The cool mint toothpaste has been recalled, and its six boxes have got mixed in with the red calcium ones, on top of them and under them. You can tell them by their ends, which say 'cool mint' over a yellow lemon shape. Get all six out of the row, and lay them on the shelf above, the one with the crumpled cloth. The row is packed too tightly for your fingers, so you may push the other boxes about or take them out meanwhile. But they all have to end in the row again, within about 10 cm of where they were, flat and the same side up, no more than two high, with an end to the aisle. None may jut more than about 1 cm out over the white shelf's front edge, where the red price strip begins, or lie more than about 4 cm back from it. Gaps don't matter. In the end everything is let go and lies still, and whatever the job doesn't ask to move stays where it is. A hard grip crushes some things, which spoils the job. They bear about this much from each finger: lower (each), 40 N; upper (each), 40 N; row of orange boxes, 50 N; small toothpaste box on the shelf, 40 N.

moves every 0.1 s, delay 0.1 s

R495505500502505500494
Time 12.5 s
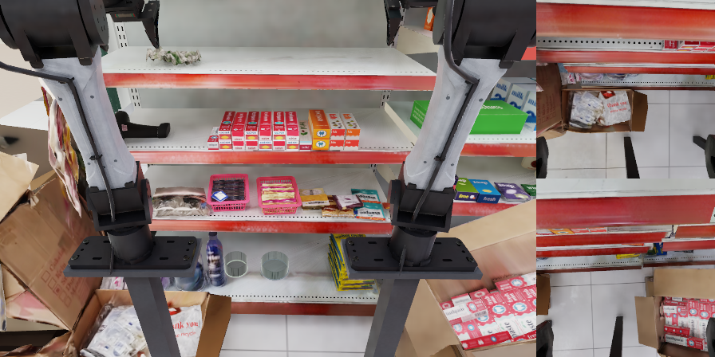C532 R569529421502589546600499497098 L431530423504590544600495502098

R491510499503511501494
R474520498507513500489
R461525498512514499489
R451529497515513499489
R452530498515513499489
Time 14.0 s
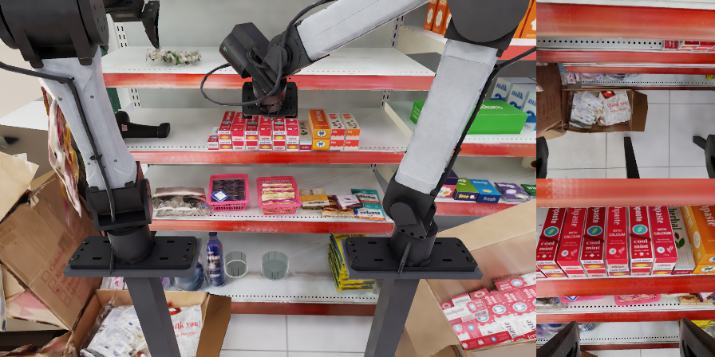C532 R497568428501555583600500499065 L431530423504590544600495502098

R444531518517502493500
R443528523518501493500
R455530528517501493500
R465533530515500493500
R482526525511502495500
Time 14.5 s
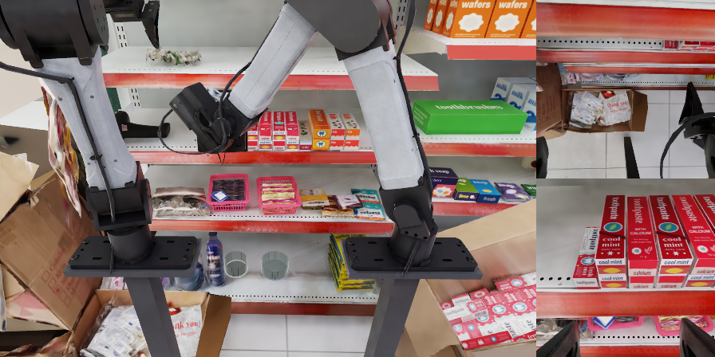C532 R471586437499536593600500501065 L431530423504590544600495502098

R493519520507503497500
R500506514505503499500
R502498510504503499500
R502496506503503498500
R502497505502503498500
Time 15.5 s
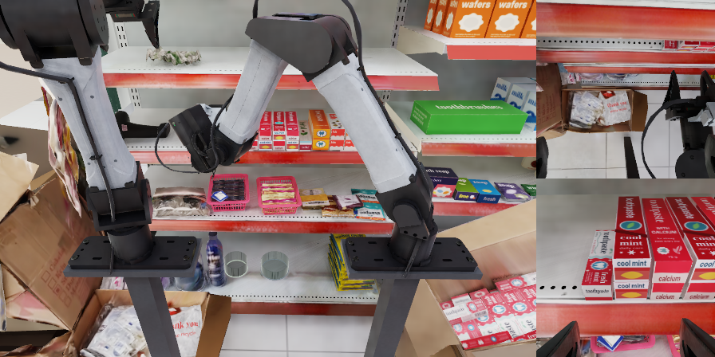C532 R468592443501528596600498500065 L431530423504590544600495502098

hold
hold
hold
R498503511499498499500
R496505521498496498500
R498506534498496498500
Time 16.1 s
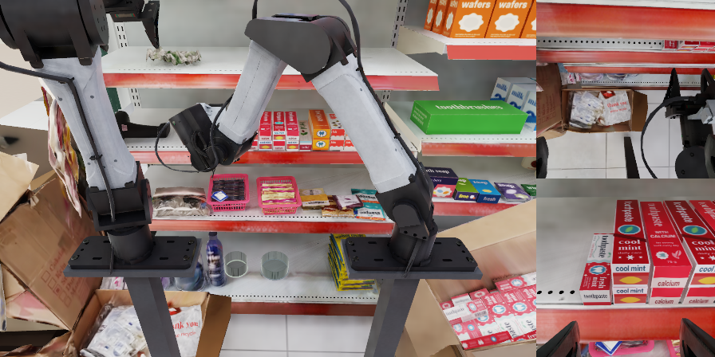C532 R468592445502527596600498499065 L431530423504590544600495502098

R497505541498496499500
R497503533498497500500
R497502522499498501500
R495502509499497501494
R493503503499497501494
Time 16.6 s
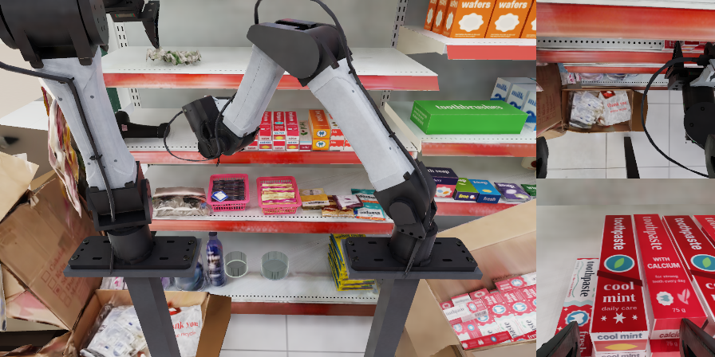C532 R470593459504527596600497496063 L431530423504590544600495502098

R494502500499497501489
R494502500499497501489
R495502500499497501489
R495502500499497501489
R496501500499497501489
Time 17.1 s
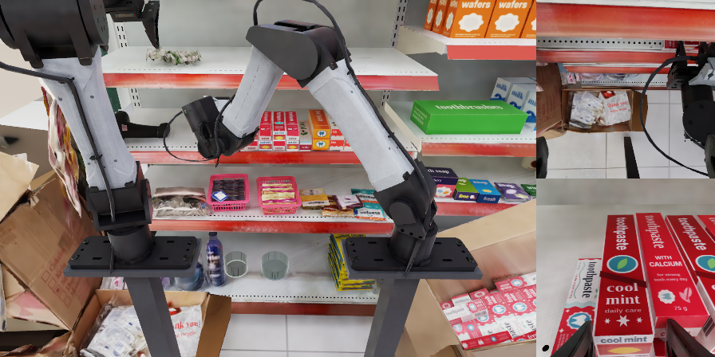C532 R469593459504527596600497497044 L431530423504590544600495502098

R497501500499498501489
R498501500499499500489
R499500500500500500489
R499500500500500500489
R500500499500500500489
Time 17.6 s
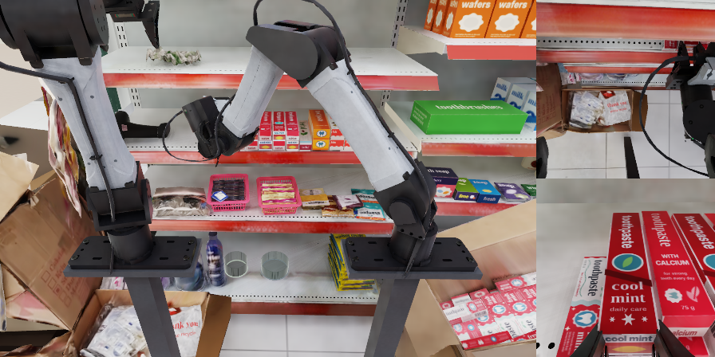C532 R468593459502528596600498499030 L431530423504590544600495502098

R502495493502502501489
R505490486503503502494
R507475468503505504494
R509460451502507505494
R506446433503507509504
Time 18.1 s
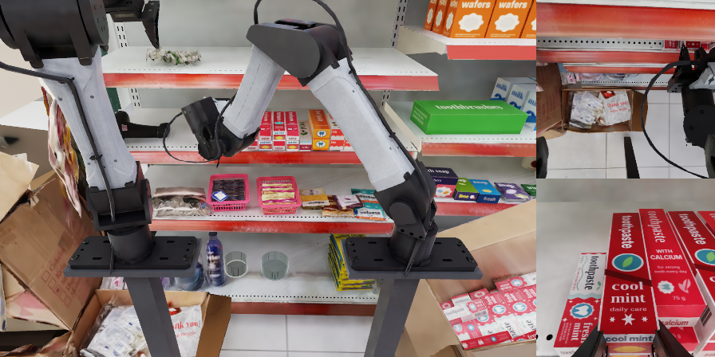C532 R469593455503529596600496498030 L431530423504590544600495502098

R505436427507508514500
R507436424509509517500
R510442423509509518500
R514446428508507514500
R516445435507504512500
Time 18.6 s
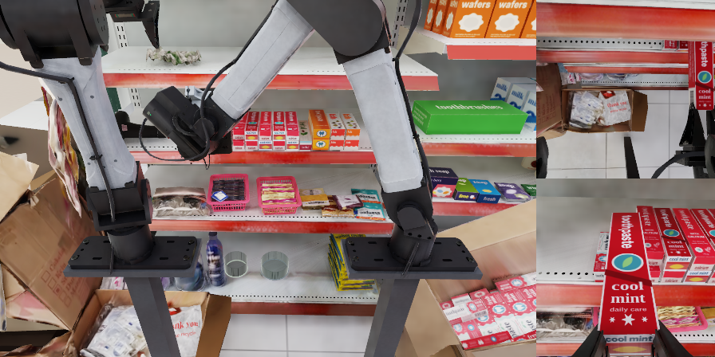C532 R468578423502533594600494500030 L431530423504590544600495502098

R515426460507503510500
R513407480507501509500
R511399499508502510500
R512402509508502508500
R511425510508503506500
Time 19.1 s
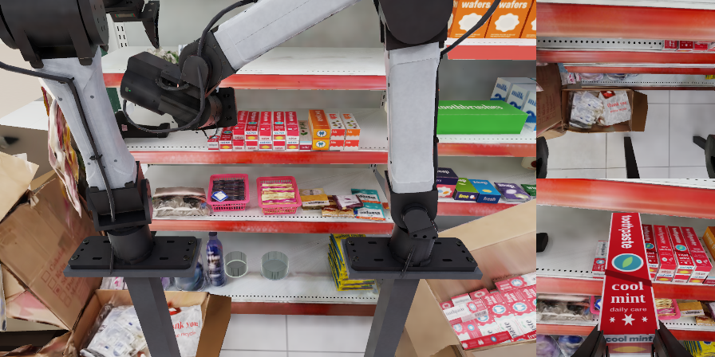C532 R472554409500534594600493502030 L431530423504590544600495502098

R513445510507503504500
R512465506506503503500
R511474503506503502500
R510477501506503502500
R510477501506503503500
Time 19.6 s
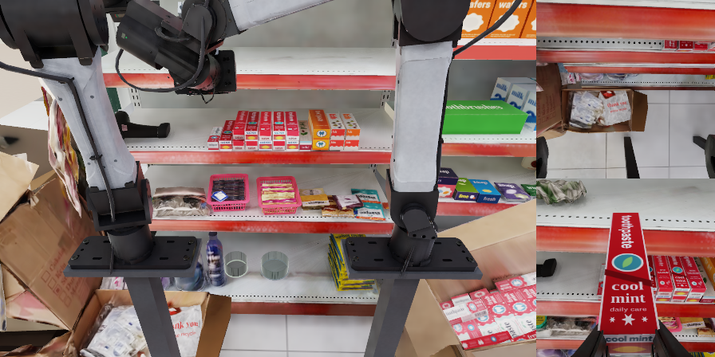C532 R473543411500533595600496501030 L431530423504590544600495502098

R510478501506503503500
R510478501506503503500
R509480501505503503500
R507485501504502502500
R503493501
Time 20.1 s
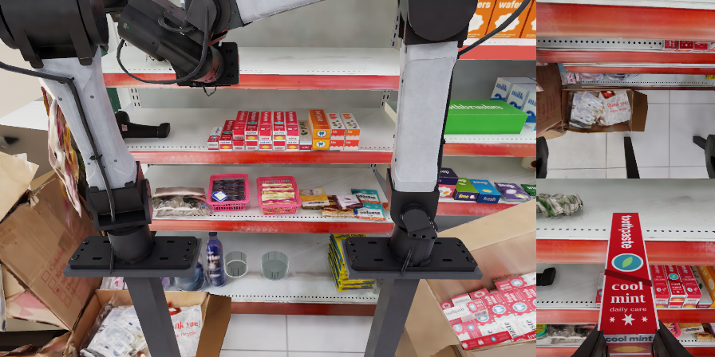C532 R475537411501529596600498499030 L431530423504590544600495502098

R501498500
hold
R499502500
R499503500
R499503500
R499503500
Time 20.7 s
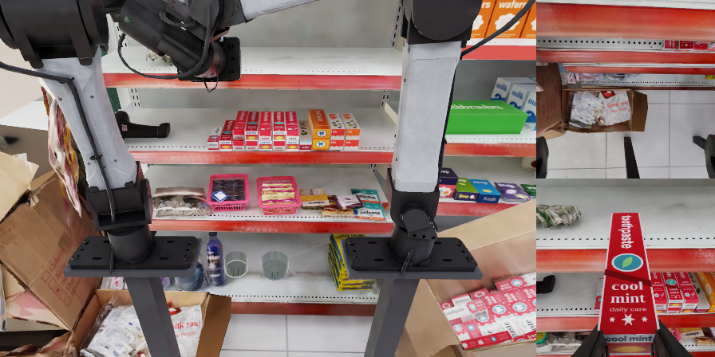C532 R475536412502527596600499499030 L431530423504590544600495502098

R500503500
R500503500
R500503500
R500503500
R496507507497495491500
R491510515494491484500
R489514536494489482500
R486515552494488485500
R490520564495490488500
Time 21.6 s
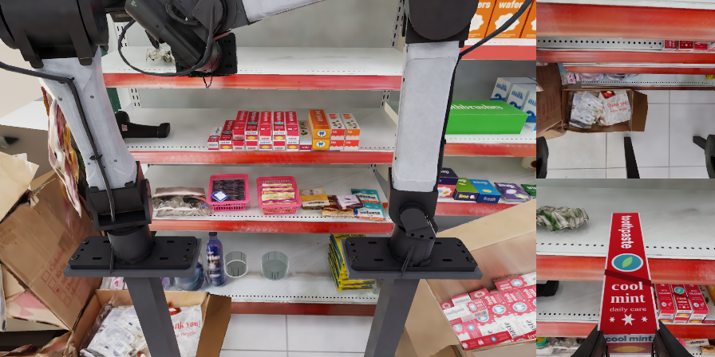C532 R472535423498528596600497502030 L431530423504590544600495502098

R490525568495492491500
R490533569495494493500
R489532570495495496500
R490522562497497500500
R492512555499499503500
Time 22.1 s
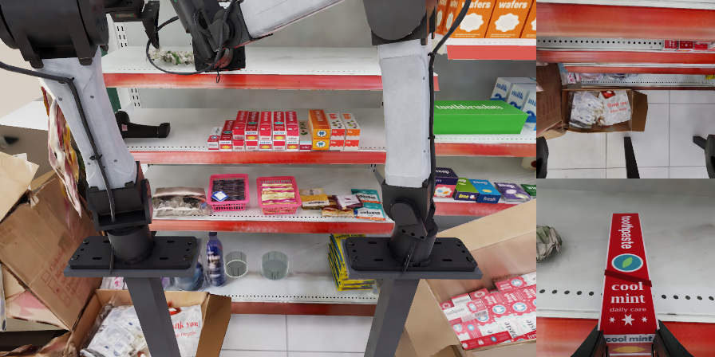C532 R475543453502529596600494500030 L431530423504590544600495502098

R493511535500499503500
R494514521500500503500
R492513509
R490512505498498501500
R491512504498498501500
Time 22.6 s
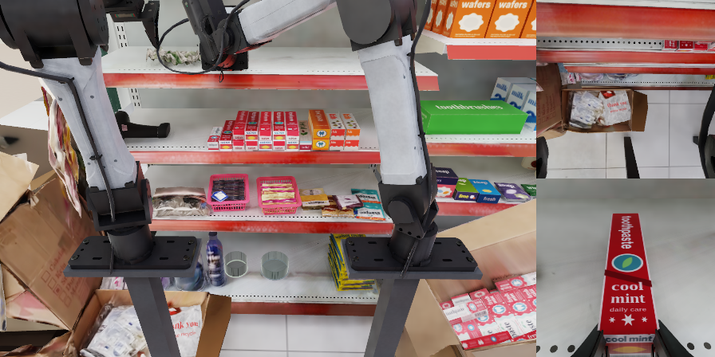C532 R476544462504528596600497496030 L431530423504590544600495502098

R491511504499497502500
R492510503499497502500
R493512503498497501500
R493515502497498500519
R493515502497497500519
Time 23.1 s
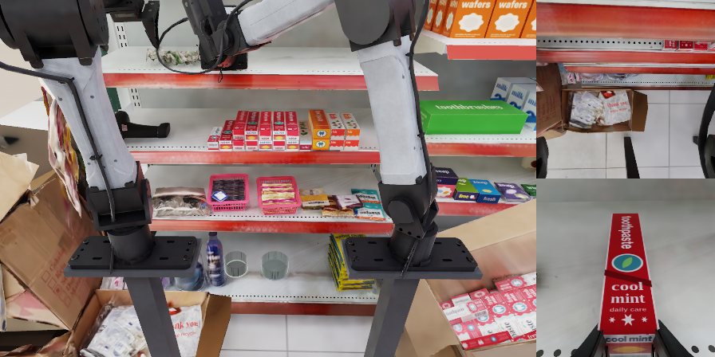C532 R475544463504526596600499496033 L431530423504590544600495502098

R493515502497497500512
R493514502497497499500
R494513501497498499500
R496508501
R498503500
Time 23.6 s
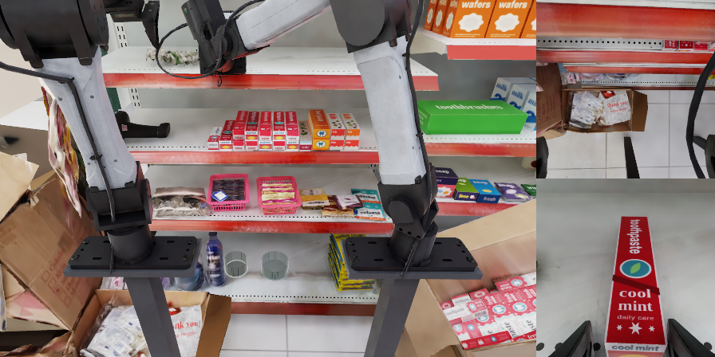C532 R474547463502529596600498498048 L431530423504590544600495502098

hold
hold
R500498500
R500498500
R500497500
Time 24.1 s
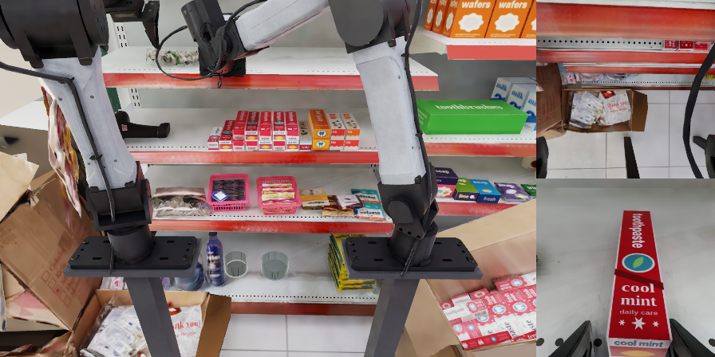C532 R474548463502530596600498499048 L431530423504590544600495502098

R500497500
R500497500
R500497500
R500497500
R500498500
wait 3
R502497490501502503500
R504496479501504505500
R506497458498505505500
R504497438496504504500
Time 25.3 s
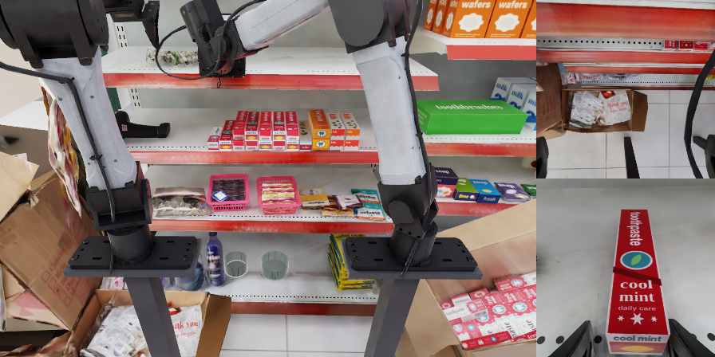C532 R474549461503531595600499497048 L431530423504590544600495502098

R500509440498501504515
R498526452500501503515
R499554470500501500508
R497571481500501498500
R496585491499500496500
